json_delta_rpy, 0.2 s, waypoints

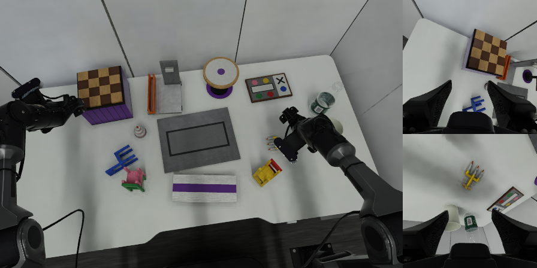R 380 -324 110, 36 -23 -90, 80 57 17, 92. L 480 347 181, 46 -12 -88, 26 -93 26, 78. Camera 109 12 860, 36 -4 -93, -12 -99 0

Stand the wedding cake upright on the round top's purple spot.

{"right": {"position": {"x": 12.2, "y": 67.5, "z": -0.6}, "rotation": {"roll": 12.1, "pitch": 3.5, "yaw": -4.8}, "grip": 0.83}, "left": {"position": {"x": -1.7, "y": 0.2, "z": -3.8}, "rotation": {"roll": 0.2, "pitch": 0.8, "yaw": 0.2}, "grip": 0.79}}
